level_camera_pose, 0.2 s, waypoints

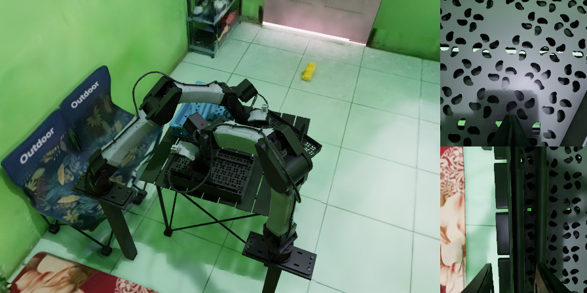R -77 932 698, -31 94 9, 32 2 95, 29. L 145 1011 945, 59 79 -16, -26 0 -96, 0. Camera 1034, 0 75 66, 100 0 0
R481733425469594509532502595029 L536753486559579484474500404000

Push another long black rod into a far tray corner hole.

R479734430450585516531501595020 L535755486556581484475498403000
